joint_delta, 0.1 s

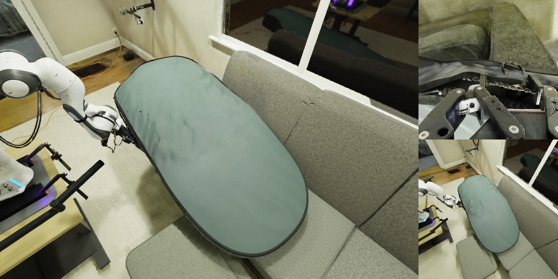R joints -11 45 2 -114 -131 170 133, 573 -53 193, 43 -19 -89, 28 96 -7, 56. Camera 340 -1025 1233, 43 48 -76, 74 -67 0

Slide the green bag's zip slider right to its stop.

R442520520522441507521499
